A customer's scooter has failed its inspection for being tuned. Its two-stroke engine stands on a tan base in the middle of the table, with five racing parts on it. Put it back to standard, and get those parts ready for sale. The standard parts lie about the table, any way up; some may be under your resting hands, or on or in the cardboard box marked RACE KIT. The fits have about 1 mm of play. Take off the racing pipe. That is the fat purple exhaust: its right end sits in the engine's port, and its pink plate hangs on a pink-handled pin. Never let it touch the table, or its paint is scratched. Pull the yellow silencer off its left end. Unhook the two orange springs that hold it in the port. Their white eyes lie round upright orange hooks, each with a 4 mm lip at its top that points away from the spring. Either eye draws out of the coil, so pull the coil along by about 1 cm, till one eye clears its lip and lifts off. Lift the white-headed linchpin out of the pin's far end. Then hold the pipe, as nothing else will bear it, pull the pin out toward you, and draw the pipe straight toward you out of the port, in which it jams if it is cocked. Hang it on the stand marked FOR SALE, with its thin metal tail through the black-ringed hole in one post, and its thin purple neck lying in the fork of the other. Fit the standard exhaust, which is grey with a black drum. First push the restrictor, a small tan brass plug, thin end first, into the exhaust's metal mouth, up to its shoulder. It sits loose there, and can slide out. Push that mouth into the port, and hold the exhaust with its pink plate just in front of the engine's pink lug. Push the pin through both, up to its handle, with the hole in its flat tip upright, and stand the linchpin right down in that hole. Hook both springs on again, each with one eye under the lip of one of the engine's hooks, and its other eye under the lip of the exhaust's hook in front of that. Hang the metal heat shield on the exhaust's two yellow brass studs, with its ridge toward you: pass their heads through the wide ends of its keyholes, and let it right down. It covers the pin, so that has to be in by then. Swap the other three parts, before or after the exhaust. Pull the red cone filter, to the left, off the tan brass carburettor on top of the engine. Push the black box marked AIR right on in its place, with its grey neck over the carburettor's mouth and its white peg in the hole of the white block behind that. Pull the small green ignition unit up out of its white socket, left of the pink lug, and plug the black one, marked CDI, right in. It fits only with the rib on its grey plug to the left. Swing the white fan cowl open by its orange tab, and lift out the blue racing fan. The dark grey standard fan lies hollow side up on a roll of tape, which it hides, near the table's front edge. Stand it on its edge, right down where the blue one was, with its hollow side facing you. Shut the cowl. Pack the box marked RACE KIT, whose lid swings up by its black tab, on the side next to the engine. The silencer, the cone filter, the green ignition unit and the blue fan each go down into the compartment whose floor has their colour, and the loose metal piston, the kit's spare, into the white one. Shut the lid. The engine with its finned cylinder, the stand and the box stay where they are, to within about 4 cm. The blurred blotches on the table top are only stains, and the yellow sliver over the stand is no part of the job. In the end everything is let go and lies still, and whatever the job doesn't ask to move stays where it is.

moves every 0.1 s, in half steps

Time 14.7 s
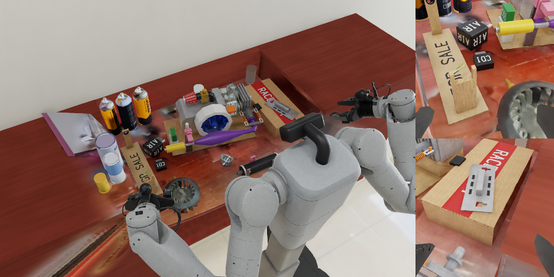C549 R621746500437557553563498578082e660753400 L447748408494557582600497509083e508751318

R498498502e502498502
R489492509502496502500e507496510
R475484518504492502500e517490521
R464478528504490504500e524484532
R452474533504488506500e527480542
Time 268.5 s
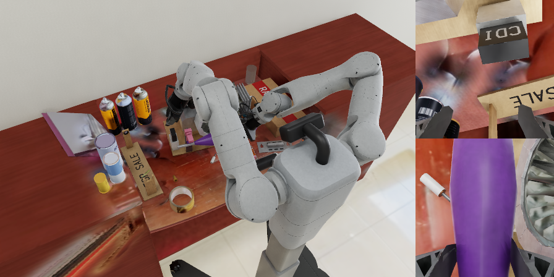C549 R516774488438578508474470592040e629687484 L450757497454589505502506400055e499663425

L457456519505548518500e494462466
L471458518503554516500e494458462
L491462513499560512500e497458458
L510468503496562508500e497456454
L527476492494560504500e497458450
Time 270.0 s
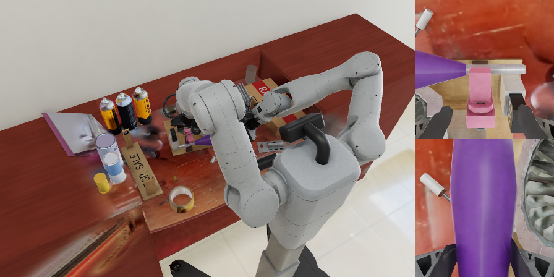C549 R516774488438578508474470592040e629687484 L476752474492596525404499472055e499641396

L505500490e498498494
hold
hold
hold
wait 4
L498512502502498500478
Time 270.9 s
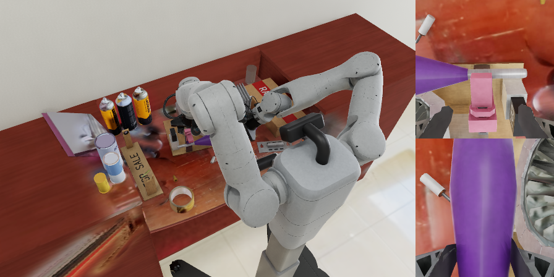C549 R516774488438578508474470592040e629687484 L476752473493597525404500473050e498641396

L498522504502498500478
L500520500500500500487
L500522502
L498526506
L498522504
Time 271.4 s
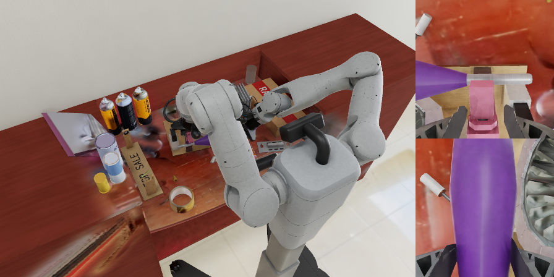C549 R516774488438578508474470592040e629687484 L476758474493596525404500473033e497643399

L498522506
L495524510
L498526506
L498518504
L498510504
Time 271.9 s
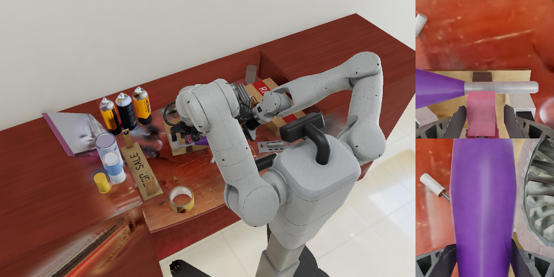C549 R516774488438578508474470592040e629687484 L476762475493596525404500473033e495645402

L498504504502500500467
L500502504502500500467
L500500502500498500481
L500500502500498500481
L500500502500500500481
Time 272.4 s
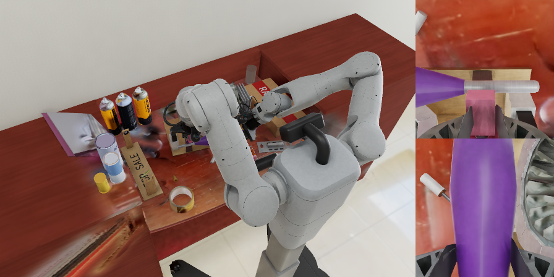C549 R516774488438578508474470592040e629687484 L476763475493596526404501472020e495645402

L503502490
L505502478
L508502470
L508500472
L505500484
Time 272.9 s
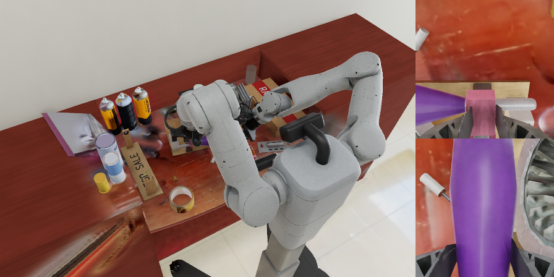C549 R516774488438578508474470592040e629687484 L477763470493597525404501472020e496644399

L503498490
L503498488
L505498484
L505496486
L505496488
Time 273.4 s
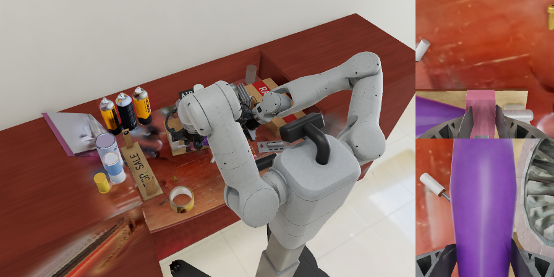C549 R516774488438578508474470592040e629687484 L478763467493597525404500472020e496642397

L503496490
L502498492
L503480490
L503460488
L500468494
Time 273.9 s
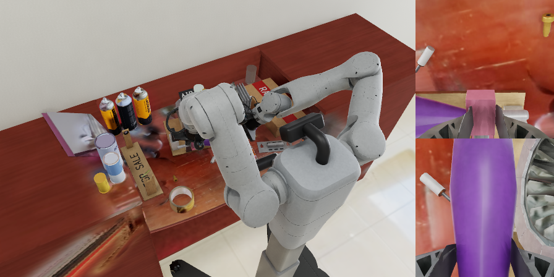C549 R516774488438578508474470592040e629687484 L479759463493596525404500473020e497640392

L500486502
hold
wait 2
L498504498500502500490e498502502
L490518493498508502490e490506505
L483536487496514504490e477514513
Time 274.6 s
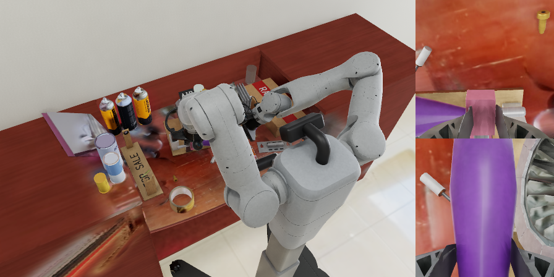C549 R516774488438578508474470592040e629687484 L478760463493596525403499477020e496641392

L479554479494520504490e465520518
L480566469492526503490e457526519
L484576461490528501490e453532521
L491580455490530497490e453536521
L497580450488532495490e455536519
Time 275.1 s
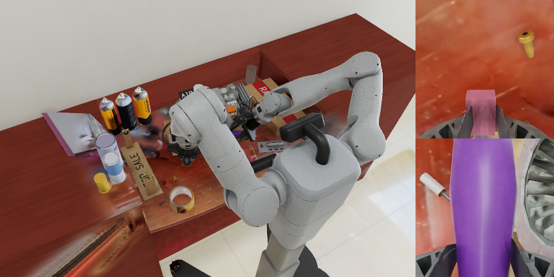C549 R516774488438578508474470592040e629687484 L473776455496598520400496503020e487647396

L501574448488530495490e459536517
L507564452490526493490e465532514
L508550460492520494490e473526510
L506532474496512496490e484516505
L503514488e492508501
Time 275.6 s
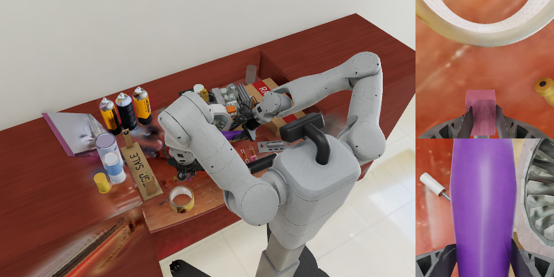C549 R516774488438578508474470592040e629687484 L474788446503599514402500521020e480653399

L502504496
hold
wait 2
L500514500
L500526500
L500522500
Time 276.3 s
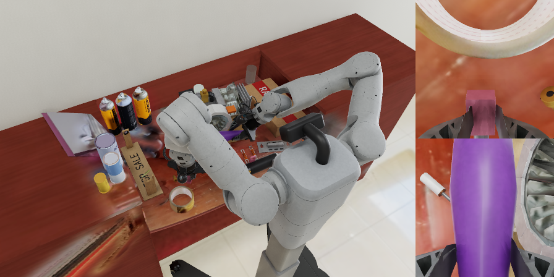C549 R516774488438578508474470592040e629687484 L474791445503599514402500521020e478655400

L500518500
L500520502
L500516502
L500508502
L498502504500500502514
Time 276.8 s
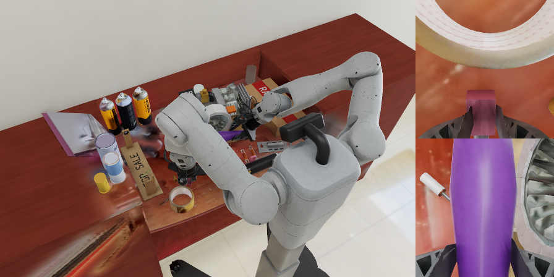C549 R516774488438578508474470592040e629687484 L475795445504599514402500522020e477657402

L498502502500500502512
L498502500500500500510
hold
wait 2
L498468502
L498436502
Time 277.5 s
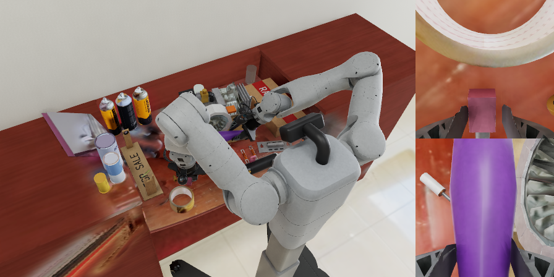C549 R516774488438578508474470592040e629687484 L475791445504599513402501521030e478656400

L498428506500500502538
L498440504500500502538
L498466502502500502524
L498488502502500502505
hold
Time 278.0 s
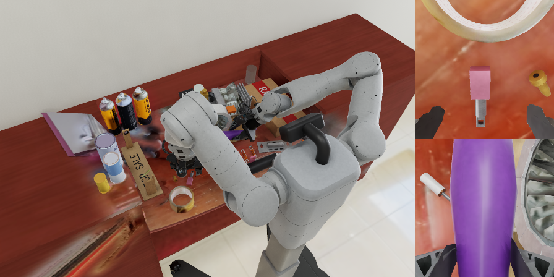C549 R516774488438578508474470592040e629687484 L474782445503599514402500521067e482649395

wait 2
L504500500500498500500e502500500
L514500505502494494500e500500500
L529500510505488488500e496502498
L543500515509482483500e492504494
L553498521511478477500e489504491
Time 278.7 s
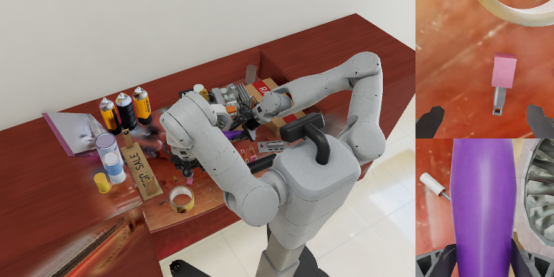C549 R516774488438578508474470592040e629687484 L481782448511598519401509511067e481650394

L557496526512472475500e487506489
L560492532514466471500e485506489
L562488532514462469500e485508487
L558484534512458469500e483508485
L552482535512456469500e483510485
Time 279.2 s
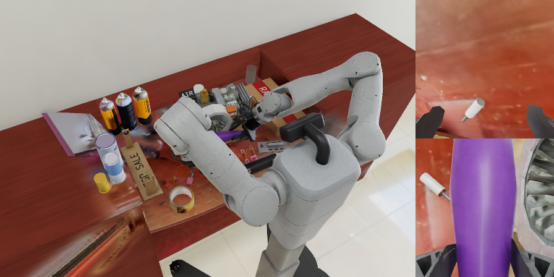C549 R516774488438578508474470592040e629687484 L496779457525589538409535480067e478651391

L542480535512454469500e483510485
L532482530508452470500e483510485
L524482526506452470500e483512485
L519484521504454472500e483512485
L511490515502454474500e483512485
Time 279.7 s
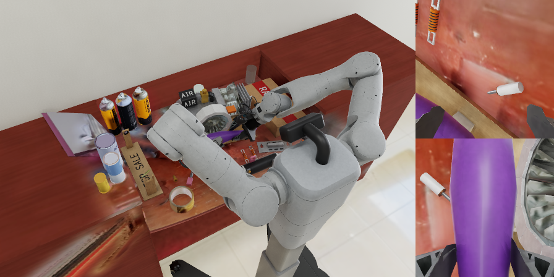C549 R516774488438578508474470592040e629687484 L502774465526579555437558447067e474654388

L505494510499458478500e485512487
L504498504495460480500e487510487
L502498500495464482500e489508489
L500500496497470484500e489508489
L500502494497476488500e491506491
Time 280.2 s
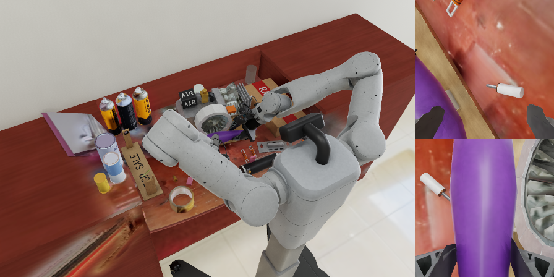C549 R516774488438578508474470592040e629687484 L501774465519577561468563430067e471656385

L500502496497482490500e492506494
L502500496496490494500e496504496
Le498502498
hold
hold
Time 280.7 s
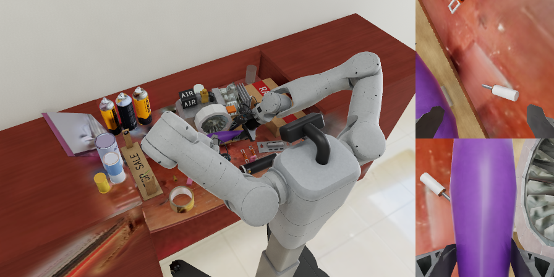C549 R516774488438578508474470592040e629687484 L501774465518578560475563426067e470657385

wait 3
L503498508502498498500e498504504
L508494525508492497500e493510512
L515488543512482493500e491518521
L523484554515474491500e486526531
L524484558517470491500e484534537
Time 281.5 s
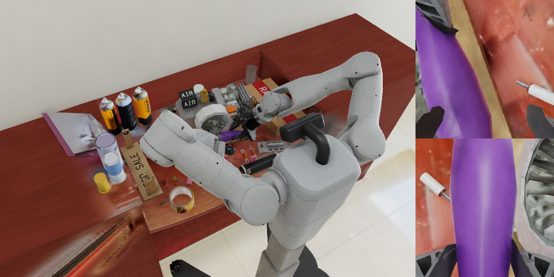C549 R516774488438578508474470592040e629687484 L503770473511571569487570430067e469659388

L525486550515466491500e481542541
L522492537511464491500e481546541
L521496523504466492500e484548539
L516504507500470496500e486548535
L514504497498476498500e488546531
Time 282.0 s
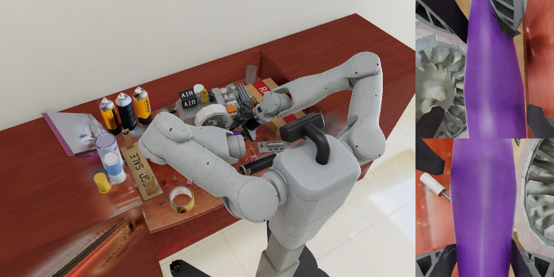C549 R516774488438578508474470592040e629687484 L505767482488565575513576436067e464671398

L513508489494480500500e488542525
L513506491494486500500e493534520
L510506493496494500500e495522512
L506504496e498510506
L502502498
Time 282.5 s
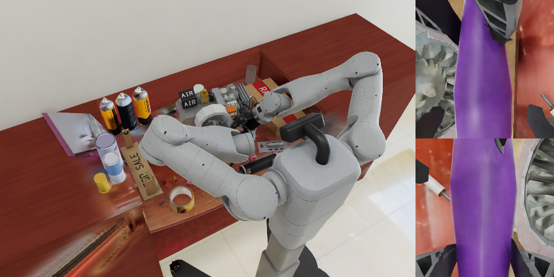C549 R516774488438578508474470592040e629687484 L507768481481567572518574435067e463677401

hold
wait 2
L500508508
L497514514
L497518516e524480526
L497518514e532470528
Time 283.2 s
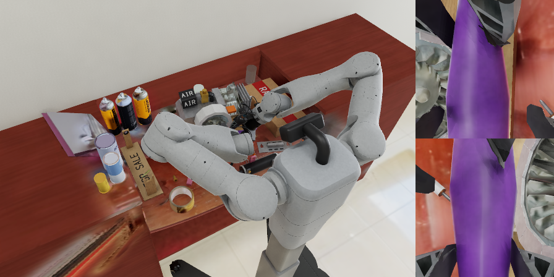C549 R516774488438578508474470592040e629687484 L507771482482568571520573435067e464676403

L493510516
L495508516
L497508514e523484519
L499510510e527478522
L495504510500500502500
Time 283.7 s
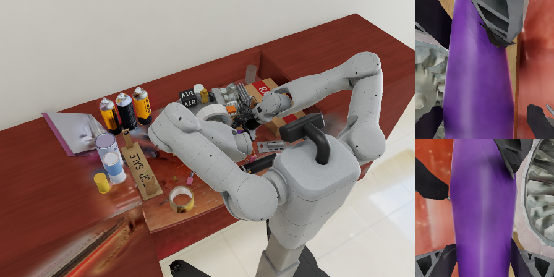C549 R516774488438578508474470592040e629687484 L506773485482568571519574435067e470672408

L495506510
L497506510
L500508508e517490515
L500508506e521488515
L498504508
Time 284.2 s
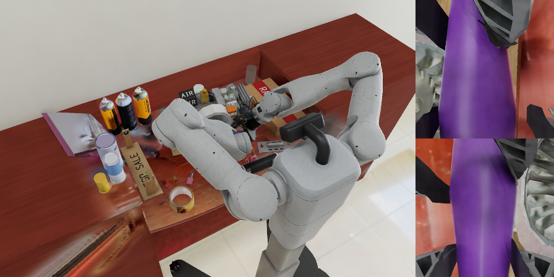C549 R516774488438578508474470592040e629687484 L505775487482568571519573435067e473670411

L498502508
L500504506
L500504506
L500506506
L500506506
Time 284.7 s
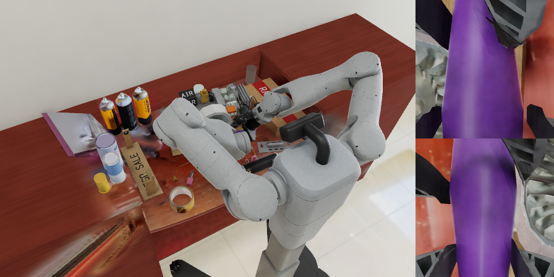C549 R516774488438578508474470592040e629687484 L505775488481568571519574435067e473670412

L500506504e513494511
L500506506e513494511
L498502506
L498502506
L500504506
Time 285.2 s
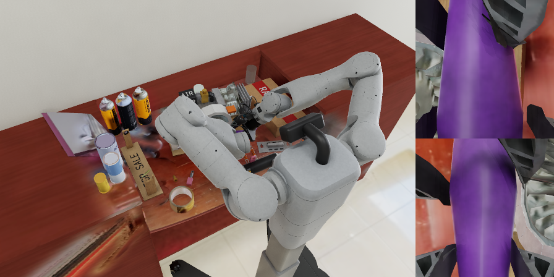C549 R516774488438578508474470592040e629687484 L504776489481568571519574435067e475670413

L500504506
L502502504500500500460
L502502502500500500460
L502502502500500500460
L502500502500500500460
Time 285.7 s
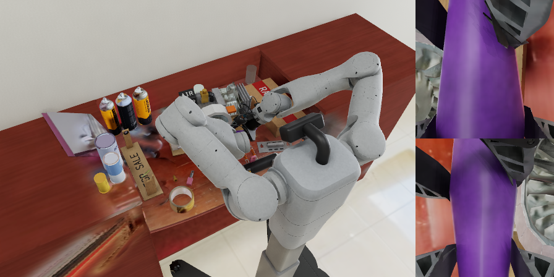C549 R516775488438578508474470592040e629687484 L504777489481568571519573435054e475670413

L502500502500500500460
L502500502500500500460
hold
hold
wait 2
R500498500500500500514
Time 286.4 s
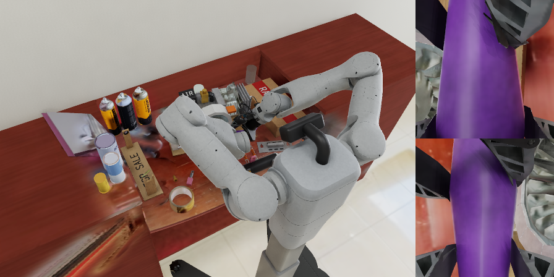C549 R516775488438578508474470592040e629687484 L504777489481568571519573435054e475670413

R500498500500500500512
R500500500500500500510
hold
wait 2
R524468496
R551436493
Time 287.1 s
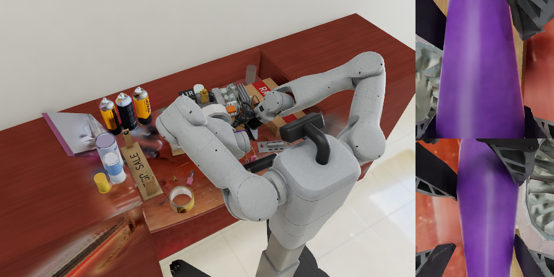C549 R519771487438578507474471592051e632686483 L504777489481568571519573435054e475670413

R540428500
R518442501
R506468500
R502486502
hold
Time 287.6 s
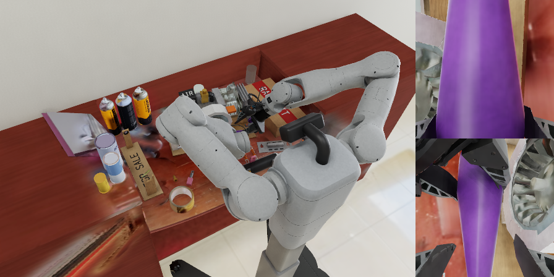C549 R523761487438578508474470592051e639682479 L504777489481568571519573435054e475670413

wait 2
R504500496498498498500e496494500
R511502489499494490500e488476497
R523506485499492480500e475452490
R539504486502490470500e465428482
R558498498504492464500e462408466
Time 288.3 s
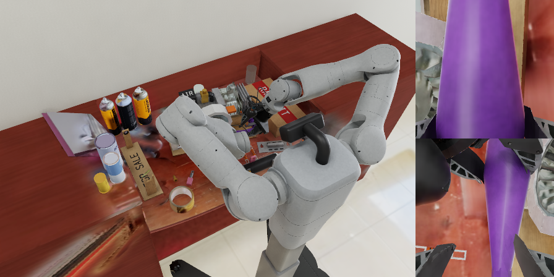C549 R528762483449586503465476591051e635674477 L504777489481568571519573435054e475670413

R575486513504498460500e463398448
R592472528507506456500e466394430
R602456538511514459500e469398414
R604442543510520465500e476408402
R598434542510524471500e482424401
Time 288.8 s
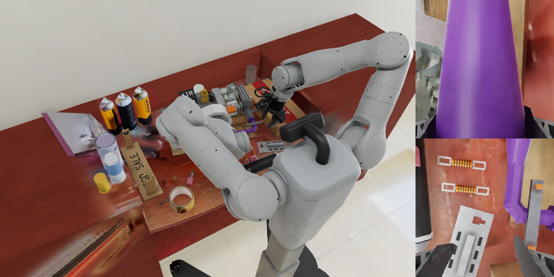C549 R554753488485599508465487593051e627648457 L504777489481568571519573435054e475670413

R584432537509526479500e486442409
R565442526509522485500e491460425
R541462517506514492500e495476452
R515484509502506498500e497490480
R504498504
